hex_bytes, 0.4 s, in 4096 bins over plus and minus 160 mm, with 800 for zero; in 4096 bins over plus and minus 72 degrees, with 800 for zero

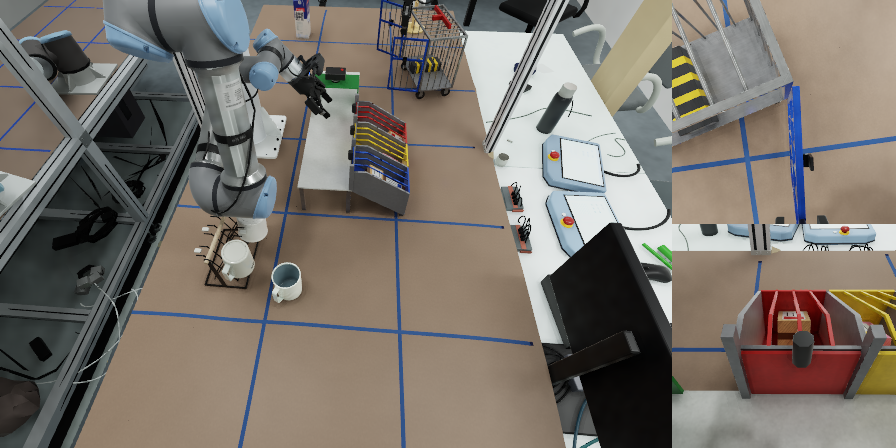R -25 780 1044, 64 77 -5, -8 0 -100, 88. L 270 687 1421, 0 100 0, -21 0 -98, 26. Camera 1007, 0 82 57, 100 0 0

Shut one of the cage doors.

8008008008008008000018EE5987F57FE8029C3B3D
